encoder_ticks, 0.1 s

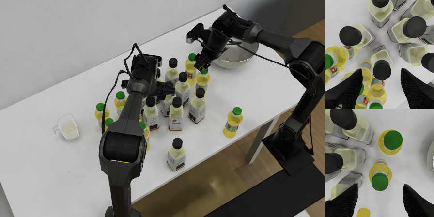R joints 21 93 -75 0 66 2, 334 -186 201, 22 7 -97, 33 -95 1, 57. L joints -39 102 -88 0 67 -1, 309 45 196, 16 -14 -98, -64 -77 0, 58. Camera -248 323 1150, 45 -26 -86, -50 -87 0
2282,3107,1192,2044,2797,2068,57,1599,3213,1052,2043,2810,2036,58

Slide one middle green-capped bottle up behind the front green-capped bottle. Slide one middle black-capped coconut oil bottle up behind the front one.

2281,3111,1227,2049,2757,2065,58,1604,3217,1073,2029,2785,2106,58
